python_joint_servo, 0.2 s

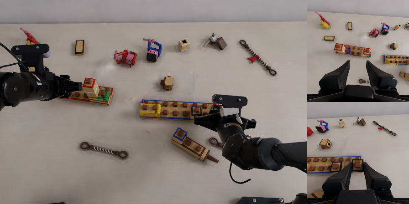R joints 35 94 -23 72 -37 -31, 297 -199 65, 75 -8 -66, -10 -100 0, 31. L joints -11 78 -48 -4 34 -4, 326 241 178, 54 -11 -84, -7 -99 8, 46. Camera -4 8 698, 47 -1 -88, -2 -100 0
right.servo_j([0.616, 1.640, -0.393, 1.264, -0.648, -0.546])
right.gripper.move(0.031)
left.servo_j([-0.186, 1.369, -0.842, -0.074, 0.585, -0.077])
left.gripper.move(0.046)

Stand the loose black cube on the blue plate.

right.servo_j([0.620, 1.645, -0.393, 1.255, -0.655, -0.536])
right.gripper.move(0.000)
left.servo_j([-0.183, 1.357, -0.851, -0.079, 0.580, -0.071])
left.gripper.move(0.047)
